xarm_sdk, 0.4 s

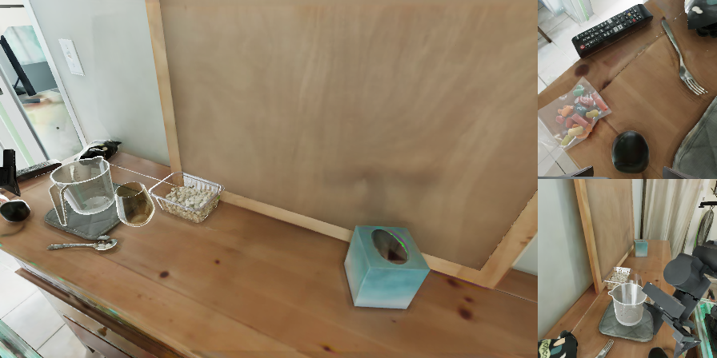R 235 260 91, 40 44 -80, 74 -67 -1, 74. Camera 71 -577 531, 75 35 -56, 45 -89 4
arm.set_servo_cartesian([234.6, 259.7, 90.9, -179.3, -36.4, 47.2])
arm.set_gripper_position(850)

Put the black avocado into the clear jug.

arm.set_servo_cartesian([239.0, 261.2, 61.4, -179.6, -36.4, 47.7])
